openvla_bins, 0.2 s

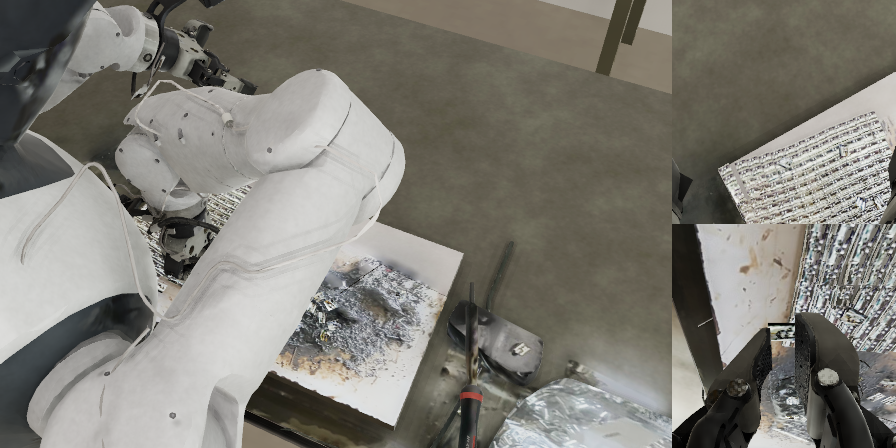R -193 74 1142, 0 68 73, 36 -68 63, 13. L -148 -221 1182, 66 6 75, 57 61 -55, 120. Camera 991, 0 -66 -75

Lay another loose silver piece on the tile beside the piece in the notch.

117 133 137 129 136 135 0 128 128 128 128 128 128 255
